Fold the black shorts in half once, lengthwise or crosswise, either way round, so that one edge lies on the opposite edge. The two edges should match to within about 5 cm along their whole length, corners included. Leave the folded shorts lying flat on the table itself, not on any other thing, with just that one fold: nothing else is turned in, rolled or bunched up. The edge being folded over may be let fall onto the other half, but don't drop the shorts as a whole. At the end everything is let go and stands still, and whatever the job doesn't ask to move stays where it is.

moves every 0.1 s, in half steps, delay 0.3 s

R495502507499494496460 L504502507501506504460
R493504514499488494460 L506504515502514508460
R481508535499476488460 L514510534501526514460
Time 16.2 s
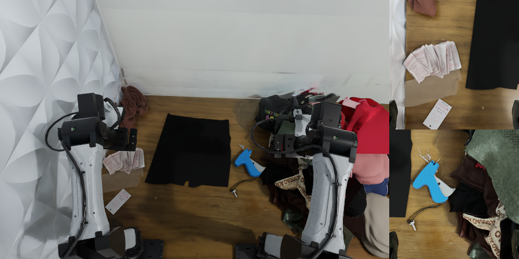C555 R579661343501589546600500497098 L443658351503587549600500494098

R475512553500466482463 L522516552501538520463
R467516569501462477473 L528522569501542522474
R464516578503464477491 L528522580503540522492
R471512572506470480500 L523512573508534519500
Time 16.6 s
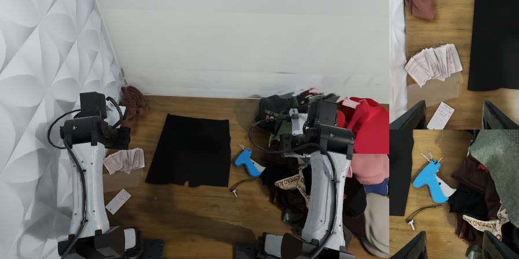C555 R577663345501590544600497504040 L444659354504587549599503487039

R472512574506472480500 L523510575511534520500
R472512576508472480500 L526510576511534520500
R468512577506472482500 L528514578510534518500
R467518579506470482500 L528520580508534519500
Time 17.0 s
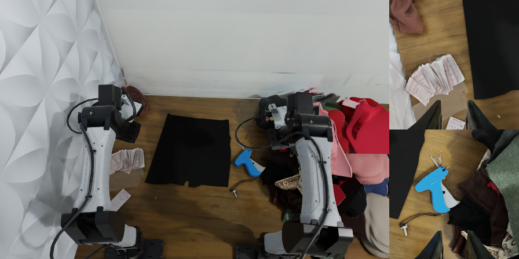C555 R571668355500591542597489522022 L449666364505589546594511468023

R467522579506470482500 L528524580510534518500
R466522575506472482500 L528520578510532518500
R466524575506470482500 L530524577510534518500
R464526578508470482500 L530526579510534518500
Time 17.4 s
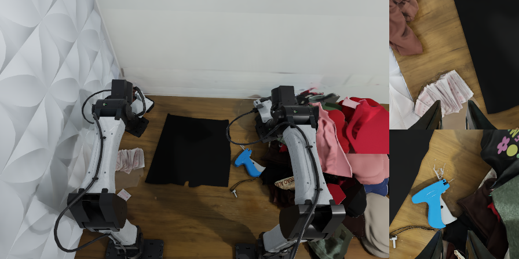C555 R566673366501591542592482536022 L454671374506589546586518453023

R466526574508470482500 L530526575510534518500
R466530574506470482500 L530530575510534518500
R464530576506468482500 L530532575510536518500
R466530574506470482500 L529530573510534516500
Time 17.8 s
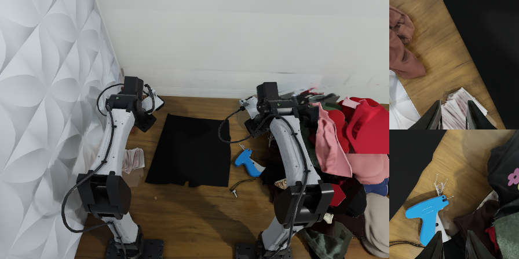C555 R561679377502591542584475549022 L458678385506589546576526440023

R466534574506468482500 L531534573508534519500
R463538572504468483500 L531536575508536519500
R467536569504470483500 L531536571508534517500
R465540570504470483500 L530540569508534517500
